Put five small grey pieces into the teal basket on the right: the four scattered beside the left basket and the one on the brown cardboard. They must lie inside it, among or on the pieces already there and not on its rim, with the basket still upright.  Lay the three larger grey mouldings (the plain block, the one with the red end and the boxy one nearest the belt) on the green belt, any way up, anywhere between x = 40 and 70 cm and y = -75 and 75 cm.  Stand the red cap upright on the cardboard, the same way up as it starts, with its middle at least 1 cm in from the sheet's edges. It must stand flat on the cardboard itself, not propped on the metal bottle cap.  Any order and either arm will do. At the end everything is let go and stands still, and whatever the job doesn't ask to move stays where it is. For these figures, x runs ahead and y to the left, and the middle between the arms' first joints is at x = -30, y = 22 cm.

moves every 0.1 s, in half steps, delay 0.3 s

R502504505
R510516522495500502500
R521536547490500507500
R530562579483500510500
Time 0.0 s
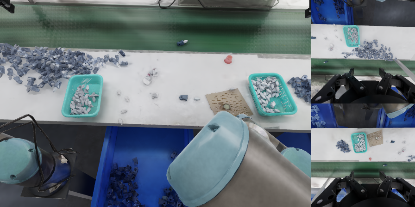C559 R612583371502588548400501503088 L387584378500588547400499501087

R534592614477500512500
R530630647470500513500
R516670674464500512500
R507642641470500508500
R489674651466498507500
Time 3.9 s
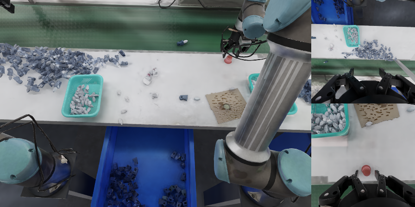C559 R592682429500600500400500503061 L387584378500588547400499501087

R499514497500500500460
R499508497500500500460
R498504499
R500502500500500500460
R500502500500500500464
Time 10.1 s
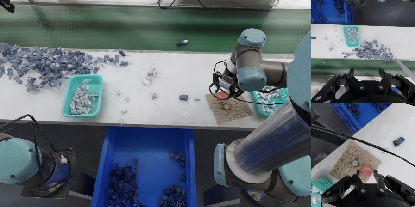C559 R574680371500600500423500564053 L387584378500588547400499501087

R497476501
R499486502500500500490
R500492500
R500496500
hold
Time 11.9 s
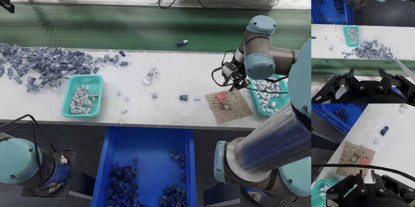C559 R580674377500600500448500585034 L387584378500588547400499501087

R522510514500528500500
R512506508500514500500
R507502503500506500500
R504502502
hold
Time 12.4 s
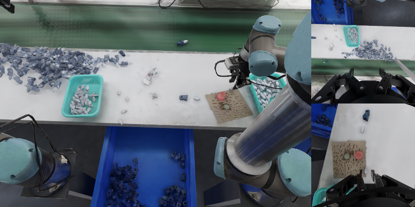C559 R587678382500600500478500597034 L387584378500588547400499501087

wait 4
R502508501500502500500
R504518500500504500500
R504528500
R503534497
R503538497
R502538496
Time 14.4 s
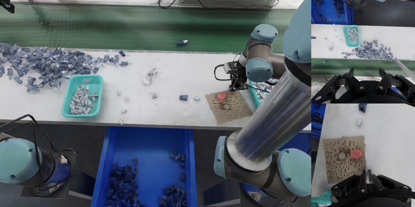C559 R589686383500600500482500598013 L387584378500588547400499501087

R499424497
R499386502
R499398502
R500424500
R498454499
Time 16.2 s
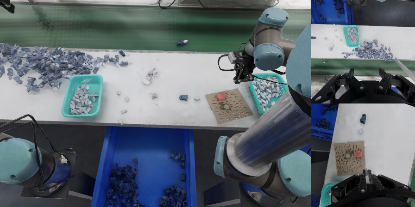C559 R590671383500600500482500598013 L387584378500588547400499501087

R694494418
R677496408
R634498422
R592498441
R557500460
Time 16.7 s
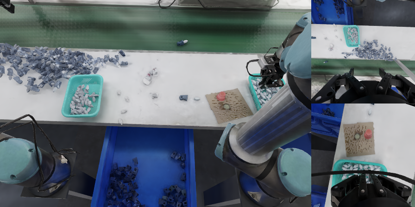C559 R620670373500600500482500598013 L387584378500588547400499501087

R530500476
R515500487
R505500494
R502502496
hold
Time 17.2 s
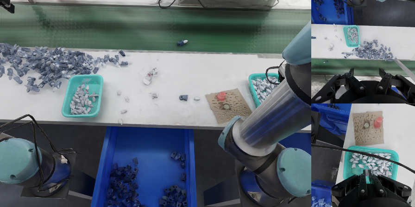C559 R631670366500600500482500598013 L387584378500588547400499501087

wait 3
R500510500
R500518500
R500528500
R500534500
R500536500
R500538500
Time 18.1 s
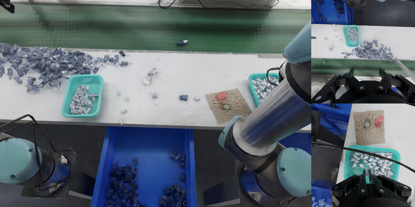C559 R631671366500600500482500598013 L387584378500588547400499501087

R500538500
R501540503
R501534503
R501530503
R500520500500500500518
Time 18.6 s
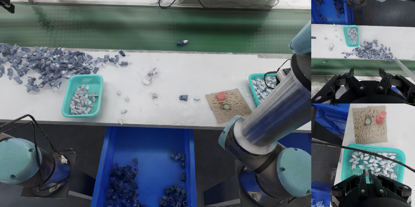C559 R631677365500600500482500598013 L387584378500588547400499501087

R500512500500500500518
R500506500500500500518
R500502500500500500518
R500482500500500500516
R500466500
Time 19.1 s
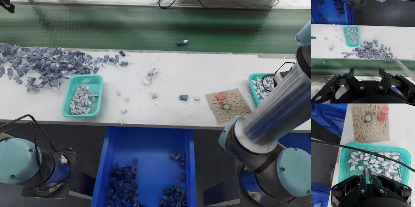C559 R631680366500600500482500598014 L387584378500588547400499501087

R500434500500500500530
R501408503500500500530
R501422503500500500530
R501440503500500500530
R500464500500500500521
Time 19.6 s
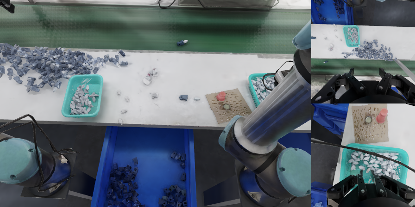C559 R631676365500600500482500598031 L387584378500588547400499501087

R500480500500500500506
R500490500
R502494501
R501496503
hold
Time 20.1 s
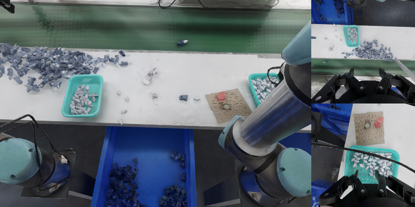C559 R631669365500600500482500598061 L387584378500588547400499501087

hold
hold
hold
R495500506500498500500
R481500522500494500500
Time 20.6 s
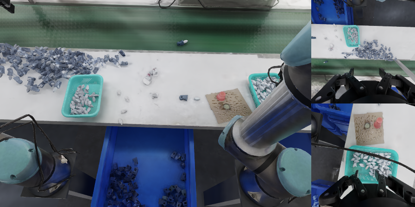C559 R631668366500600500482500598061 L387584378500588547400499501087

R460496550500486500500
R431494581500478500500
R395492613500470500500
R355492639500462500500
R307494657500454500500
R340496623500462500500
R301500626500458500500
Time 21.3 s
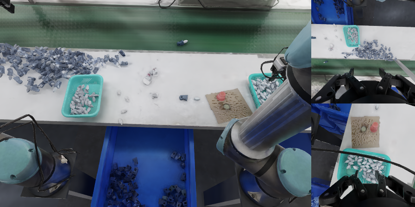C559 R624667375500600500474500597061 L387584378500588547400499501087

R260504620500454500500
R301506593500464500500
R252510589500458500500
R210516574500454500500
R261514555500464500500
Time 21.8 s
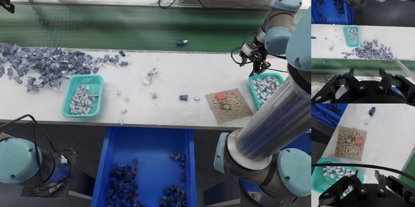C559 R592667397500600500451500587061 L387584378500588547400499501087

R218520538500458500500
R291516521500470500500
R249522502500464500500
R217528481500460500500
R267524477498468499500
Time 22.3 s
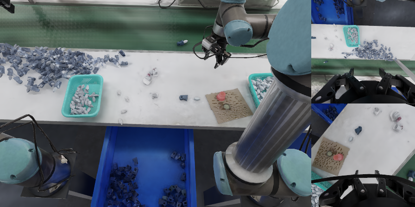C559 R554669407500600500434500576061 L387584378500588547400499501087

R247528457498466499500
R249530440498466499500
R304524448500474500500
R311524437500474500500
R337522438500478500500
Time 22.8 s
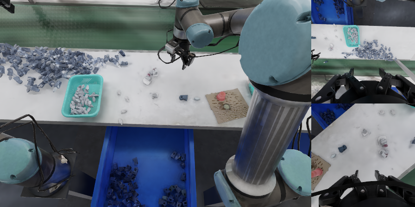C559 R517672404500600500422500563061 L387584378500588547400499501087

R369520446500482500500
R409514459500488500500
R445510475500492500500
R472506485
R487504494
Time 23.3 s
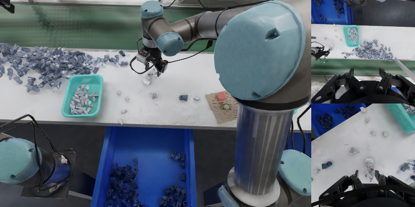C559 R492675396500600500415500553061 L387584378500588547400499501087

R495504498
hold
hold
hold
hold
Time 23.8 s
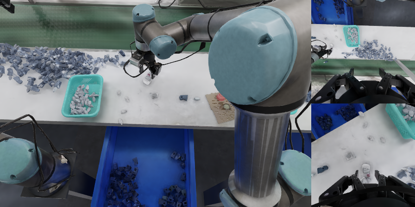C559 R488676394500600500414500551061 L387584378500588547400499501087

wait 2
R498508499500502500500
R496516500
R496526500
R496532498
R496536498
R499538497
R499540497
R501540498
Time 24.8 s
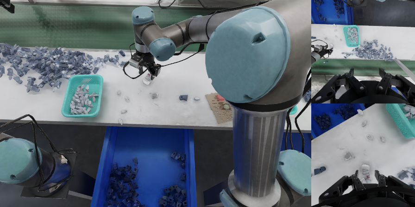C559 R487678394500600500414500552061 L387584378500588547400499501087

R501536498
R501532498
R501522498498502499460
R501514498498502499460
R501508498498502499460
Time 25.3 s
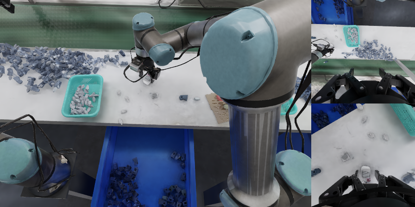C559 R487685394500600500414500552061 L387584378500588547400499501087

R501504498
R500502500500500500460
R500500500500500500464
R500482500500500500468
R500464500500500500468
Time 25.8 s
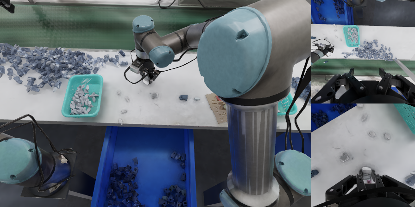C559 R487686394500600500415500552032 L387584378500588547400499501087

R500438500500500500468
R500414500
R500426500
R500444500
R500466500
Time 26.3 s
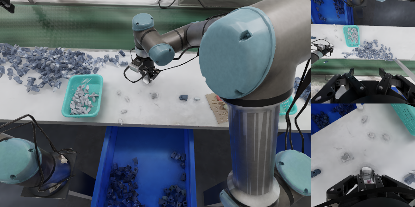C559 R487682394501600499415501552032 L387584378500588547400499501087

R499480502
R499490502
hold
hold
R500506500
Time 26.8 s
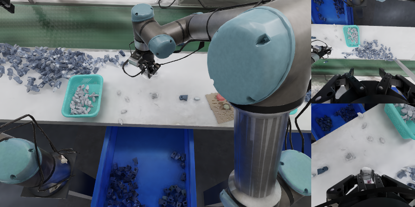C559 R487675394500600500415501552032 L387584378500588547400499501087

R500506500
R500506500
R501506498
R501506498
R501504498
hold
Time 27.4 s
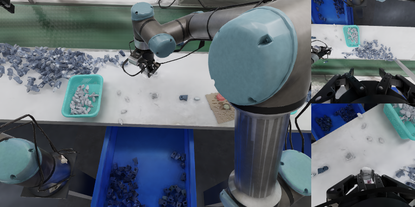C559 R487675394500600500415500552032 L387584378500588547400499501087

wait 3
R499498513
R501498547500508500490
R504498598500516500490
R514500660500526500490
R526504711500536500490
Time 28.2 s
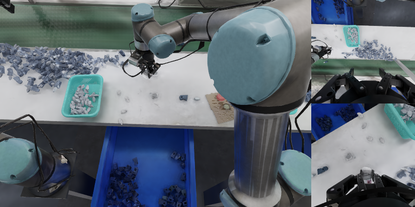C559 R487675394500600500415501552032 L387584378500588547400499501087

R545510752500542500490
R540510704500534500490
R557514716502538501490
R573520719502540501490
R589524726502542501490
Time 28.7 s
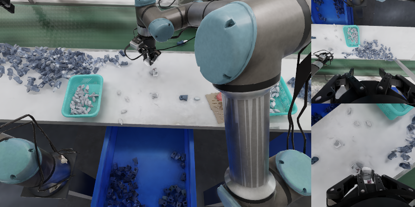C559 R490676422500600499424501565032 L387584378500588547400499501087

R600528718500542500490
R595526689500538500490
R579522643500528500490
R555516593500520500490
R535510555500512500490
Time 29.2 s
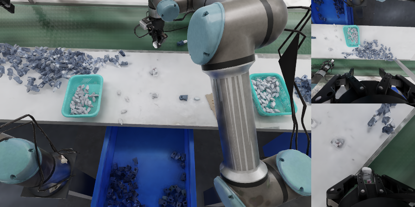C559 R502679454500600500439500579032 L387584378500588547400499501087

R520504529500506500490
R511502516
R506500507
R505500504
R503500503
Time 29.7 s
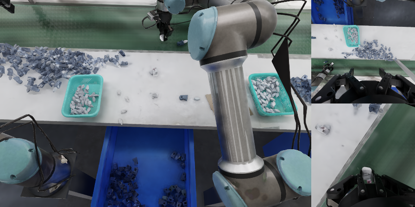C559 R508681465500600500445501584032 L387584378500588547400499501087

hold
hold
hold
hold
R498508499
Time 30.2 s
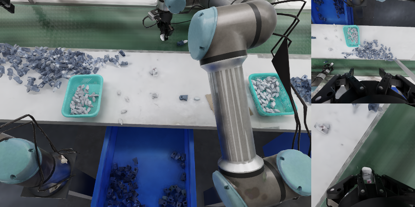C559 R509681466500600500446500584032 L387584378500588547400499501087

R498516499
R498524499
R499532497
R499532497
R499528497
R499520497
R498514499
R498508499500500500518
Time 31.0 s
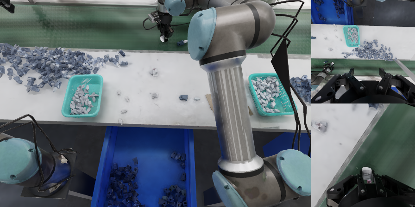C559 R509685466500600500446500584032 L387584378500588547400499501087

R498504499500500500518
R498502499500500500518
R498500499500500500518
R498482499500500500518
R498466499
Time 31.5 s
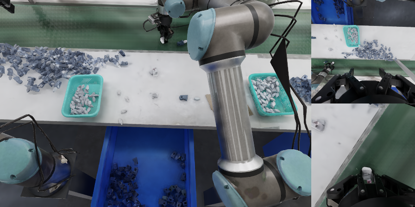C559 R509686466500600500446500584032 L387584378500588547400499501087

R498436499500500500509
R498408499502500501509
R499418502502500501509
R500438500502500501509
R500460500
